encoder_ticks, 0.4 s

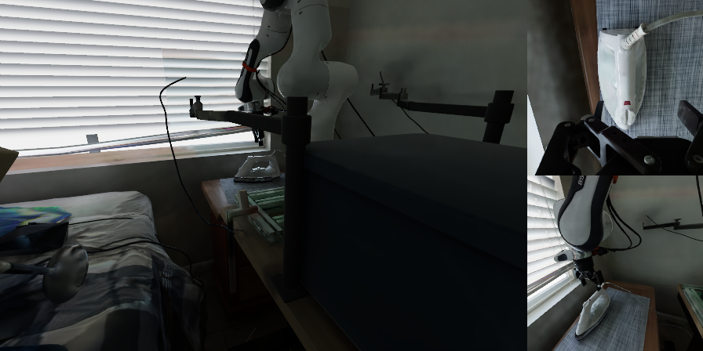R joints -2 19 -1 -131 -11 149 -73, 528 -34 196, -3 -8 -100, -99 17 1, 87. Camera -696 491 468, 87 -39 -31, -41 -91 0
2025,2268,2042,562,1922,3742,1219,87

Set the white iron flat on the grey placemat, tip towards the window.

2023,2285,2042,583,1915,3746,1197,87
